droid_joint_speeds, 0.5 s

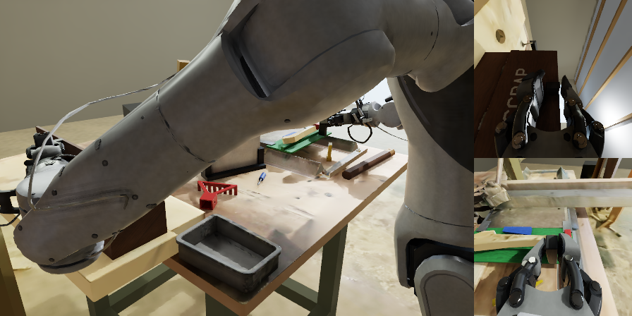R joints -66 -15 31 -128 -16 48 -19, 438 -266 106, 97 5 -25, 5 -100 0, 20. L joints 47 1 -13 -67 -114 -39 -47, 454 612 225, 97 -26 1, -1 2 100, 25. Camera -155 789 427, 64 -67 -37, -73 -69 0

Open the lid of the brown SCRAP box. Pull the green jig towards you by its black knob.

[0.00, 0.00, 0.00, 0.00, 0.00, 0.00, 0.00, 1.00, 0.01, -0.09, 0.01, 0.17, -0.25, 0.13, -0.23, 0.89]
